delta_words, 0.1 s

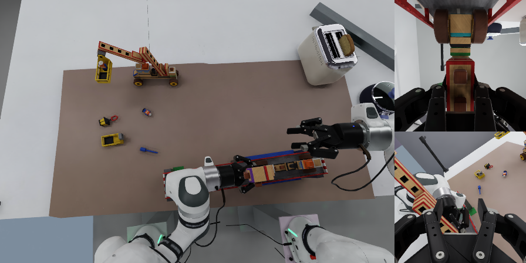R 290 533 105, -97 24 0, 12 51 85, 56. L 239 687 12, 98 15 14, -14 1 99, 32. Camera 934, 1 97 23, 100 -1 0

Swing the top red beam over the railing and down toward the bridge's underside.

R left 22 up 27 near 35 tipaway 10 ccw 1 tipleft 10 open 1 L right 0 close 32
